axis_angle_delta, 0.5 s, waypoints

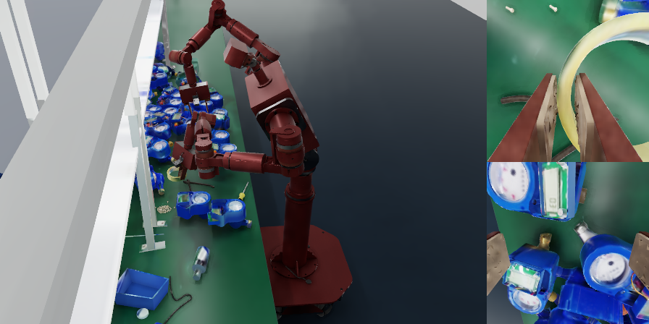R 463 -366 219, -16 0 -99, 99 1 -16, 74. L 550 14 92, 25 18 -95, 59 -81 0, 10. Base. Head 0 65. Camera 407 1686 1301, -7 -82 -56, -100 8 0

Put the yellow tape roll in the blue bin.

right position: 0.0 0.0 0.0; rotation: -0.50 -0.71 0.50 0.1
left position: -0.6 5.1 8.2; rotation: -0.57 0.67 0.49 6.2; gripper: 0.0
base: 0.0 0.0 0.0
